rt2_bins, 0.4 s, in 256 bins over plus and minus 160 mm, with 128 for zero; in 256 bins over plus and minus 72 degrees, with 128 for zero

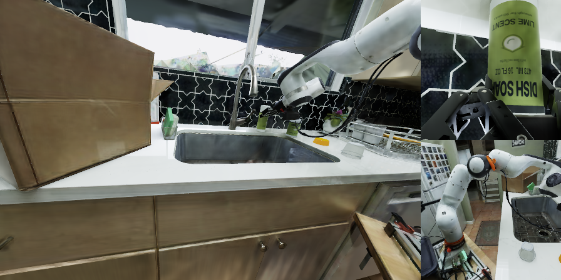R 539 647 356, 39 71 -59, -88 47 -1, 54. Camera -426 471 460, 81 49 -33, 54 -83 10

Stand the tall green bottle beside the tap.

0 129 128 129 128 128 128 193
